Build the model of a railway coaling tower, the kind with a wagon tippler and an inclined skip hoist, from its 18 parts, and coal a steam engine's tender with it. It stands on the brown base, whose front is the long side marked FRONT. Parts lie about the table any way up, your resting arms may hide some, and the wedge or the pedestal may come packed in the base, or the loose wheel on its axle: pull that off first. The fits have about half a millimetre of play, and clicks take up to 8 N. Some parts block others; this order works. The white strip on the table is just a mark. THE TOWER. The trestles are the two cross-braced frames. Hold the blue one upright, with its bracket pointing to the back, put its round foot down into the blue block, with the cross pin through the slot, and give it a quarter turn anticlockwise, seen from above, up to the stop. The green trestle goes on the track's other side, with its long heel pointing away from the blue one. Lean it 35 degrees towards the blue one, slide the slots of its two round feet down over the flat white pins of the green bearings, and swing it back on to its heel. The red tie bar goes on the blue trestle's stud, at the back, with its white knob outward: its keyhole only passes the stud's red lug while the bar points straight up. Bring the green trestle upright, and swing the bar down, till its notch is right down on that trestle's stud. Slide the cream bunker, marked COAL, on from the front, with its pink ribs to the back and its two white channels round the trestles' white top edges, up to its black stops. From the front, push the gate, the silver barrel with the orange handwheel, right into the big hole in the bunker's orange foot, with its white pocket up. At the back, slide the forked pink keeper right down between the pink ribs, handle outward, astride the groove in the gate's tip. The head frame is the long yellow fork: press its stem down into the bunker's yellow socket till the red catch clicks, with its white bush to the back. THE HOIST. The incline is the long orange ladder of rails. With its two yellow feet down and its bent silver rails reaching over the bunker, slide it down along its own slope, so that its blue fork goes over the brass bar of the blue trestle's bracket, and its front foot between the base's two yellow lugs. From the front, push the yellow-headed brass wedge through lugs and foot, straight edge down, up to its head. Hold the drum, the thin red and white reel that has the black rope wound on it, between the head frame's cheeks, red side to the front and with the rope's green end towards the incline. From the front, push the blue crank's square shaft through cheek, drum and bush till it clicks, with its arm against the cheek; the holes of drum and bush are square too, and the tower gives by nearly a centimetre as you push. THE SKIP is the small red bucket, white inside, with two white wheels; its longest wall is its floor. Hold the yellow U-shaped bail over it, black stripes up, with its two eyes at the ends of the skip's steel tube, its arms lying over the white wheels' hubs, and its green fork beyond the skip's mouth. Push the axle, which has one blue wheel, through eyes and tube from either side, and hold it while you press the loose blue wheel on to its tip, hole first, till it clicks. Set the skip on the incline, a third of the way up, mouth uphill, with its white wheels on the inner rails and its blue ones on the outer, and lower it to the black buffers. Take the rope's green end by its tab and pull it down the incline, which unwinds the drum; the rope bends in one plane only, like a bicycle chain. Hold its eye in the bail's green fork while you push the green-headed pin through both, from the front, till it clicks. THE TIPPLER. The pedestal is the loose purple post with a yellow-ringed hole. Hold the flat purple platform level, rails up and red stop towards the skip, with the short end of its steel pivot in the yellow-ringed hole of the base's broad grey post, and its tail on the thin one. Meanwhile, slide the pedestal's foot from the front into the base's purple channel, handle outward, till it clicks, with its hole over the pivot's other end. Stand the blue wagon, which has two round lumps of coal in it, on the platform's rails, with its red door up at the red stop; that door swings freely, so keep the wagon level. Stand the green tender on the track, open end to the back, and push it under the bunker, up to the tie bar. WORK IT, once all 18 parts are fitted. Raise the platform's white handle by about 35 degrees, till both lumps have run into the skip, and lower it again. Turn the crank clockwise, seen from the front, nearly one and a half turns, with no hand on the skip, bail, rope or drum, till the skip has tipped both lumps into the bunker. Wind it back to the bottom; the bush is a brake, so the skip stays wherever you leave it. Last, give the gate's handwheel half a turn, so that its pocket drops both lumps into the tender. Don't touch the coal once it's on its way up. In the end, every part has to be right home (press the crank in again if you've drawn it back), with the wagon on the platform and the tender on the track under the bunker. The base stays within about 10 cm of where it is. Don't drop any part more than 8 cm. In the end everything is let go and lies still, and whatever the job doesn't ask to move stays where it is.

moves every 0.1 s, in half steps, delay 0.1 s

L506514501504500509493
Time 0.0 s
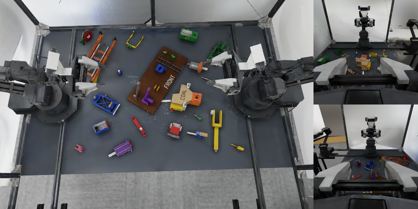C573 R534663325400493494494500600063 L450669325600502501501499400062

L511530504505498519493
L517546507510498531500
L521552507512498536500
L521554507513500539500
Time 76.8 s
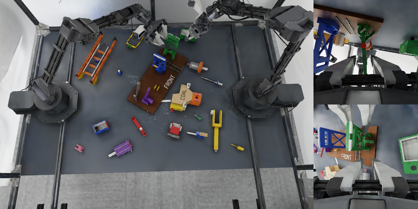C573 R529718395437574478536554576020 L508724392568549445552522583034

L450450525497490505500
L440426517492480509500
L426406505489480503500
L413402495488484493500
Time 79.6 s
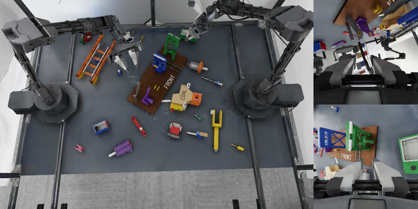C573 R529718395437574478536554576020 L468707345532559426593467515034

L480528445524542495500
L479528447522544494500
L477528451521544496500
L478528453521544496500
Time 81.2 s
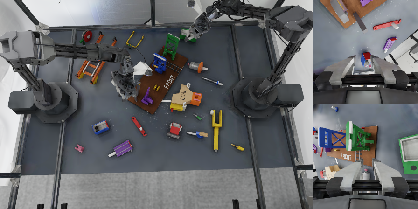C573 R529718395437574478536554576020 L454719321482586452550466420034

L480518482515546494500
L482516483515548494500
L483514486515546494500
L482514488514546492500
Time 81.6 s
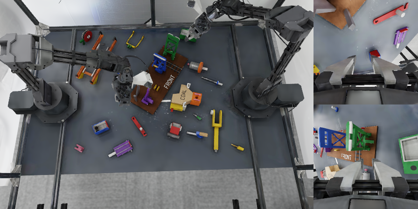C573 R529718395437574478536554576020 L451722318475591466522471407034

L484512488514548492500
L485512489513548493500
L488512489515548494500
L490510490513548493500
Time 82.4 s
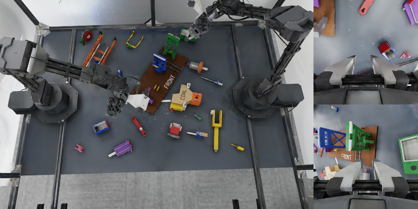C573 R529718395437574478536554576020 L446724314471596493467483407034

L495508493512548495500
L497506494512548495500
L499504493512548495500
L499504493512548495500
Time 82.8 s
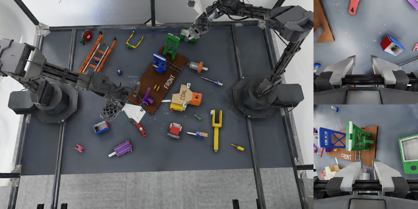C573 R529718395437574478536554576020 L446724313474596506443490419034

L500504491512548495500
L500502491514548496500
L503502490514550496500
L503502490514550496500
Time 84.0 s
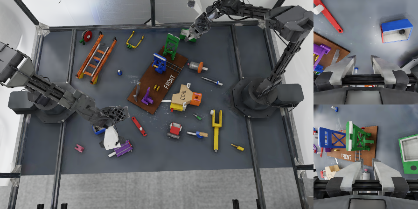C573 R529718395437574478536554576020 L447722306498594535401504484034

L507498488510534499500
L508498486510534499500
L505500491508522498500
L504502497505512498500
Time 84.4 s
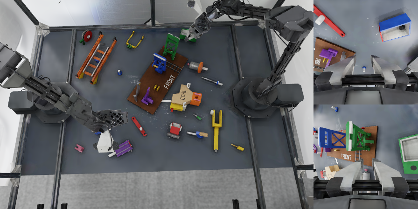C573 R529718395437574478536554576020 L448721305504593538400505499034

L503504499504506500500
L504504500503506499500
L504504500504504500500
L504504500
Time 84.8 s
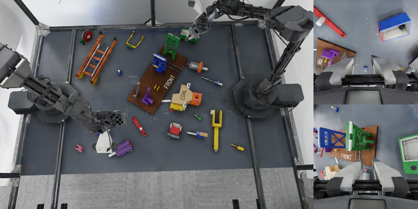C573 R529718395437574478536554576020 L448721305505592538400505500034

L503504499
L502504497
L502504497
hold
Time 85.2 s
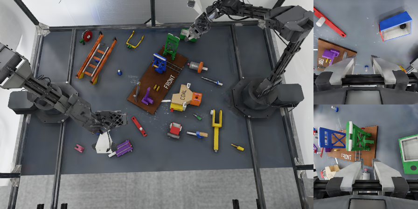C573 R529718395437574478536554576020 L448721305505592539400505502034

hold
hold
L505496491504516497500
L507490483506532497500
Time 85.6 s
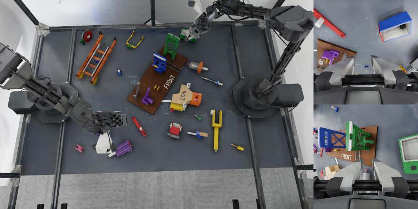C573 R529718395437574478536554576020 L448721305506591540400505504034

L508488477509542496500
L504488477511544497500
L503486479513544498500
L501486478513544498500
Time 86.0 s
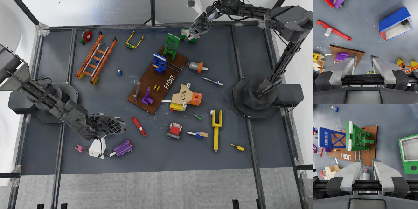C573 R529718395437574478536554576020 L450719300518588543405505531034

L502486476513544498500
L502488476513544498500
L507492474511544501500
L511494472509544505500
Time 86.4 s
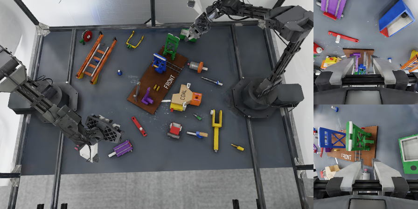C573 R529718395437574478536554576020 L452717294530585543417502556034

L525504475502542513500
L539514476495538520500
L558524482486528524500
L572530494481518526500
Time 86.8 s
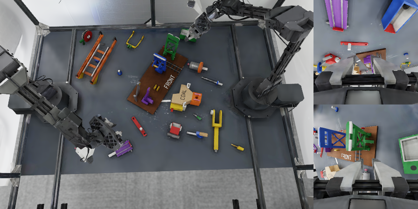C573 R529718395437574478536554576020 L457720289530589534435493576034

L575526505478510520500
L567522508479506513500
L558516507480502507500
L545512505485502506500
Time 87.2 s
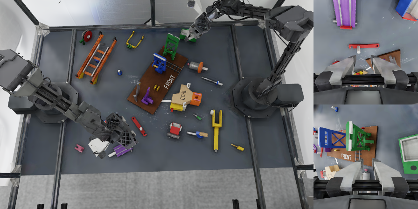C573 R529718395437574478536554576020 L469724290522595522441495581034

L532514504489500503500
L520516505493500501500
L516516504
L513512505
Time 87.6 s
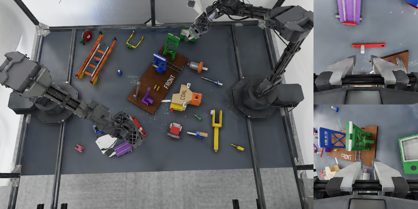C573 R529718395437574478536554576020 L472728290521596517443498582034

L512512507
L512510507
L512510507496500500500
L512508507
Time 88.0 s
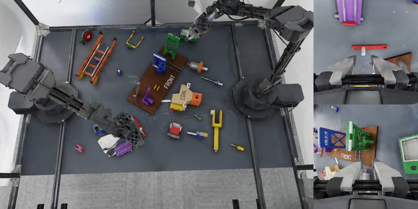C573 R529718395437574478536554576020 L474731291520596517443498582034

L509502508
L507500504
L505496503
L504496505
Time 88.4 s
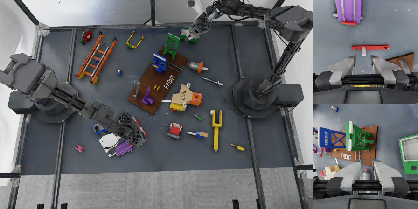C573 R529718395437574478536554576020 L474732291520597516443498582034

L504496505
L505496503
L505496503
L503496504
L502496501
hold
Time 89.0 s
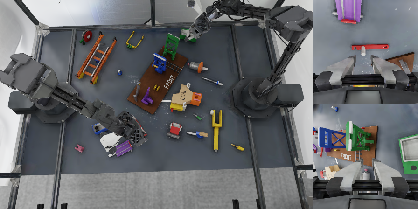C573 R529718395437574478536554576020 L475732292520597516443499582034

L501496498
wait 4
L503512499
L506524501498498499500
L503526504
L502532508
L501534510
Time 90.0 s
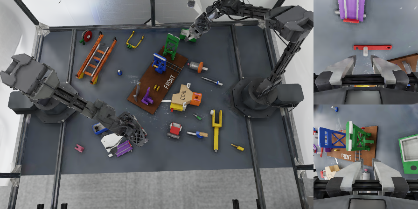C573 R529718395437574478536554576020 L476733291522597514443501582034

L500534509
L499532511
L497530510
L497530510
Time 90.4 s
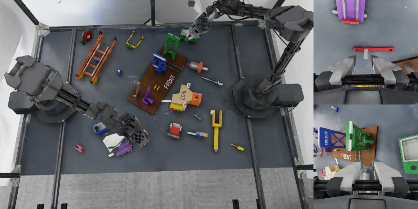C573 R529718395437574478536554576020 L477736291522596514443501582034

L497530510
L494528510
L492522509
L492516509
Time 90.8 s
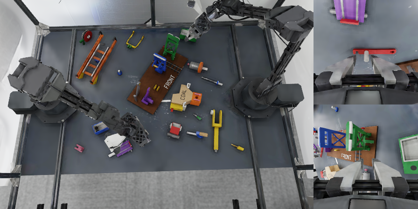C573 R529718395437574478536554576020 L478739292523596514443502582034

L491516509
L491516509
L492512507
L493508505
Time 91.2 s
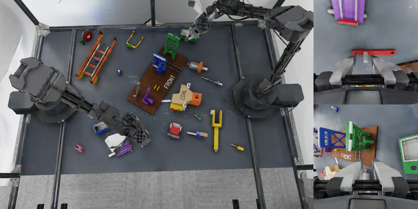C573 R529718395437574478536554576020 L477740292522597515442501582034

L495506504
L497504501
hold
hold
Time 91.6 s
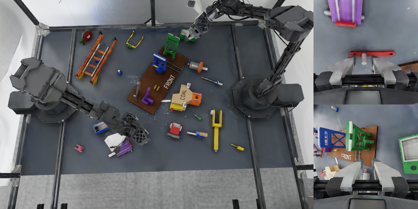C573 R529718395437574478536554576020 L477741293521597515442500581034

L500500500500500500466
L500498500500500500466
L500500500500500500480
L500500500500500500490
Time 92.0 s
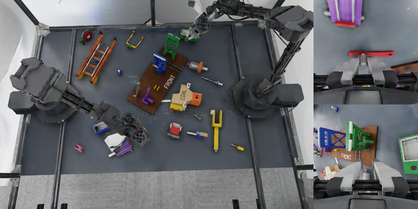C573 R529718395437574478536554576020 L477741293521597515442500581011

L500498500500500500490
L501500498500500500490
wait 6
L500474500
L500448500
L505404498
L517364494499502493490
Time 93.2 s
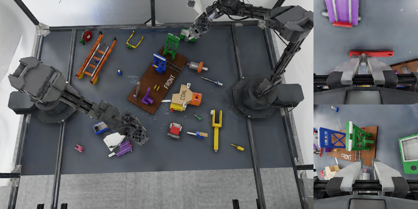C573 R529718395437574478536554576020 L475736294518597517441497581011

L536358509497494485490
L548366525495490476490
L558400544493486471490
L564424554493484468490
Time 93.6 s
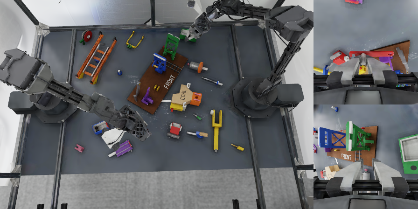C573 R529718395437574478536554576020 L480718296524596517438502578011

L561444550494484469490
L563448551493484467490
L565452552494486465490
L560454552493486467490
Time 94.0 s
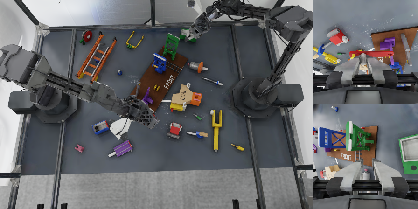C573 R529718395437574478536554576020 L491712307538591518431515571011

L556454556493486467490
L556456559494488465490
L551458556495488468490
L546460560495488468490
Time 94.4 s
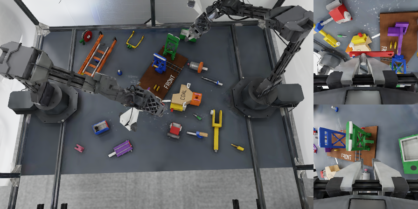C573 R529718395437574478536554576020 L500708318552583519429530563011

L544460564493488467490
L539464561494490469490
L536462566494490469490
L536460566493492467490
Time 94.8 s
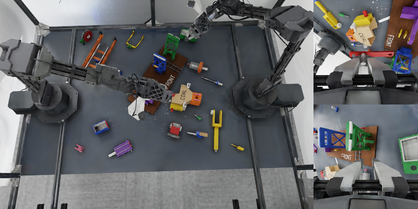C573 R529718395437574478536554576020 L507704329564574521430544557011

L531462563493494467490
L526460567493494467490
L525456569493494467490
L525456562493496468490
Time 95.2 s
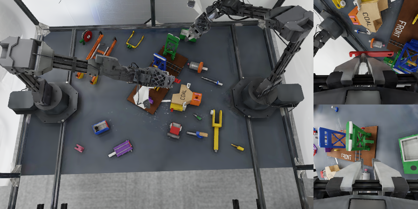C573 R529718395437574478536554576020 L512699341575562522437559550011

L517454564491498467490
L513456567491500467490
L509460562492502470490
L502458563491502467490
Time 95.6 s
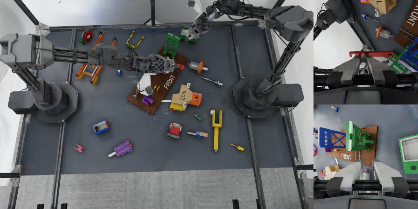C573 R529718395437574478536554576020 L515693354585549520448572546011

L494458563487504465490
L495456559485500466490
L484456562482502467490
L476454560482508467490
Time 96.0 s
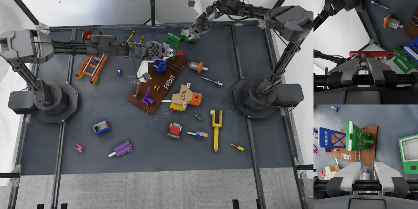C573 R529718395437574478536554576020 L513688365592535515462583541011

L477462545485510473490
L464462544484514475490
L455464539480518475490
L460468530485514478490
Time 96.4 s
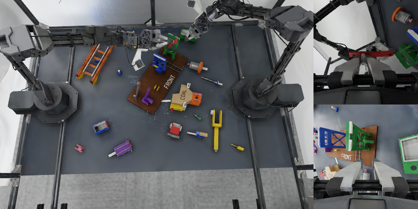C573 R529718395437574478536554576020 L508683373597522505477592533010

L449472529481516480490
L440474521477522480490
L448476515479518484490
L440488517480518487490
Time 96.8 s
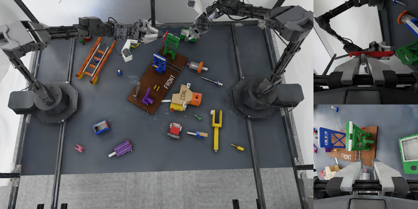C573 R529718395437574478536554576020 L499681379599512494489597523010

L432498510476522489490
L442500506478520490490
L447524509479516493490
L451546505478518494490
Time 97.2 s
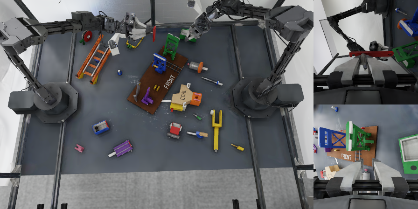C573 R529718395437574478536554576020 L488682382598506482496599513010

L449556501478518494490
L461564504482512495490
L476570502489506496490
L489578496493504496490
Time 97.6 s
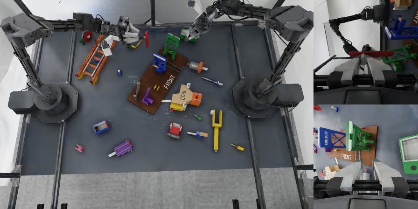C573 R529718395437574478536554576020 L482694382596503473498600504010

L493552496495502497490
L493550496
L496550495
L497552494
